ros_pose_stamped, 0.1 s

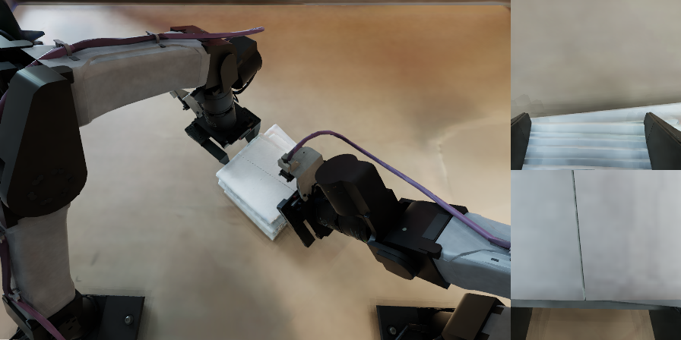R 203 -82 25, 45 50 -74, 74 -67 -1, 70. L 328 53 27, -1 0 -100, 75 -66 -1, 70. Camera 47 -7 547, 42 4 -91, 3 -100 -3
right_pose: {position: {x: 0.2032, y: -0.0823, z: 0.0253}, orientation: {x: -0.854, y: -0.374, z: -0.329, w: 0.151}}
right_gripper: {position: 0.0704}
left_pose: {position: {x: 0.3280, y: 0.0531, z: 0.0267}, orientation: {x: -0.911, y: -0.412, z: 0.004, w: 0.003}}
left_gripper: {position: 0.0700}

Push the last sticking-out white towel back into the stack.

right_pose: {position: {x: 0.1890, y: -0.1010, z: 0.0434}, orientation: {x: -0.854, y: -0.373, z: -0.330, w: 0.147}}
right_gripper: {position: 0.0706}
left_pose: {position: {x: 0.3472, y: 0.0746, z: 0.0471}, orientation: {x: -0.914, y: -0.406, z: 0.003, w: 0.004}}
left_gripper: {position: 0.0704}
